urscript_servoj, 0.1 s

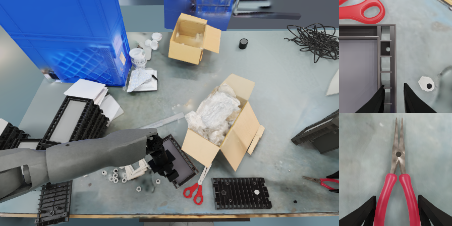R joints -9 -79 60 63 -28 32 47, 306 -657 15, 12 50 -86, 97 -24 0, 54. L joints 45 46 -89 -101 -13 -3 66, 332 80 48, -36 -25 -90, -57 82 0, 23. Torso joints -102. Base. Head 0 58. Camera 160 62 819, 53 1 -85, 2 -100 0
servoj([-0.1495, -1.3864, 1.0507, 1.0920, -0.4871, 0.5669, 0.8148]) # right
rq_move(103) # right
servoj([0.7796, 0.7997, -1.5530, -1.7653, -0.2253, -0.0464, 1.1448]) # left
rq_move(189) # left
set_torso([-0.102])
set_base([0.000, 0.000, 0.0000])
set_head([0.0000, 1.0163])

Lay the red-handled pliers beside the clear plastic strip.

servoj([-0.1513, -1.3862, 1.0506, 1.0939, -0.4898, 0.5714, 0.8285]) # right
rq_move(138) # right
rq_move(186) # left
set_base([0.000, 0.000, 0.0002])
